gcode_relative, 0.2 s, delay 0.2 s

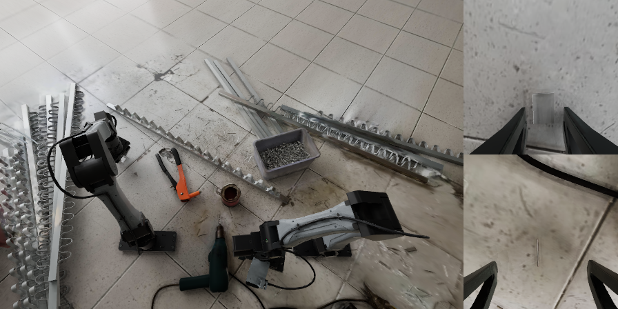R -56 -88 29, -17 3 -99, 26 97 -1, 95. L 335 495 18, 7 17 -98, 91 -40 0, 36. Camera -154 0 911, 50 2 -87, 3 -100 0

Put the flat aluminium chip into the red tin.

T1 G91 G1 X0.0 Y0.0 Z0.0 A0.0 B0.0 C0.0 S95.7
T2 G91 G1 X1.9 Y-0.5 Z2.9 A0.0 B0.0 C0.0 S37.3
